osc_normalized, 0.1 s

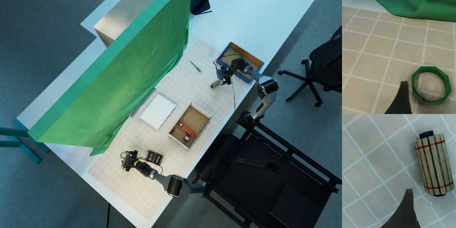R 340 -399 68, 9 21 -97, 84 -53 -4, 62. L 526 483 43, 79 22 -57, 27 -96 0, 65. Camera 319 238 1218, 13 -16 -98, -78 -63 0

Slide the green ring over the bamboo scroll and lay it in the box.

[-0.006, -0.010, 0.000, 0.032, -0.032, 0.104, -0.16, 0.000, 0.000, 0.000, 0.000, 0.000, 0.000, -0.32]
